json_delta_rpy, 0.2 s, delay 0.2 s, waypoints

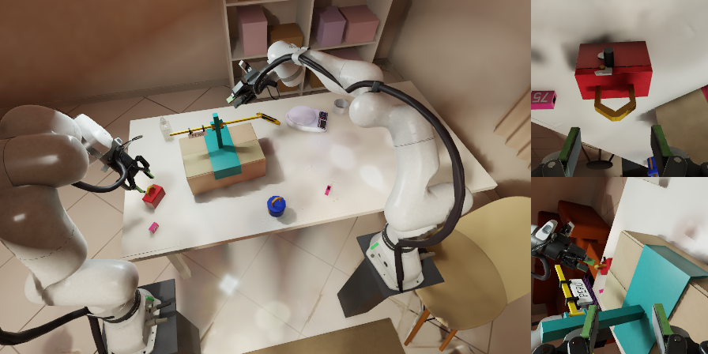R 682 -2 271, -15 85 -50, 35 -43 -83, 50. L 449 406 122, -26 -41 -87, 82 -57 2, 64. Camera -306 84 1084, 57 -13 -81, -23 -97 0

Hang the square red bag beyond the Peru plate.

{"right": {"position": {"x": 0.1, "y": -0.1, "z": 0.0}, "rotation": {"roll": 0.1, "pitch": 0.3, "yaw": -0.4}}, "left": {"position": {"x": 2.3, "y": 5.6, "z": -9.4}, "rotation": {"roll": -0.1, "pitch": 1.5, "yaw": 0.5}}}
